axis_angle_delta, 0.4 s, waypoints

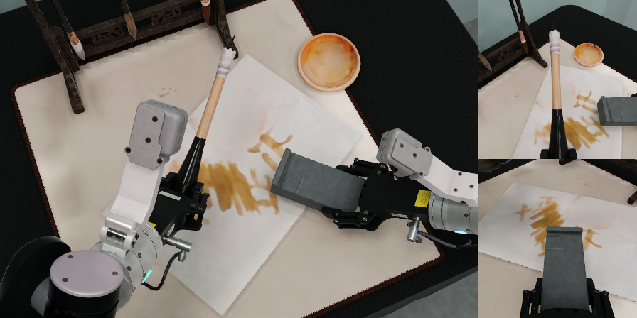R 356 -149 54, 55 61 -57, 75 -66 1, 58. L 406 51 144, 54 -47 -70, -65 -76 1, 29. Camera 168 66 812, 35 -13 -93, -34 -94 0

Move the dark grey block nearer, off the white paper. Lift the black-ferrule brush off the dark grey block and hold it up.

right position: -4.1 -4.7 0.2; rotation: 0.03 0.04 -1.00 7.8; gripper: 1.6
left position: 0.0 0.0 0.0; gripper: 0.0
